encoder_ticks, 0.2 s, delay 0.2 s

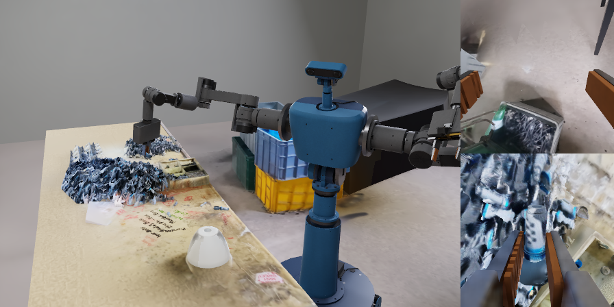R joints 30 4 -75 -104 -107 -101, 323 -772 115, -1 -16 -99, -100 7 0, 14. L joints -81 11 -112 -106 113 -6, 371 488 361, 67 0 -74, -38 -86 -35, 68. Base. Camera 1740 612 815, -79 -51 -34, -54 84 0
2391,2091,1198,869,833,894,14,1123,2179,775,841,3332,1984,68,0,0,2048

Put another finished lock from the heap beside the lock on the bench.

2413,2104,1213,863,813,888,6,1123,2179,775,841,3332,1984,68,0,0,2048
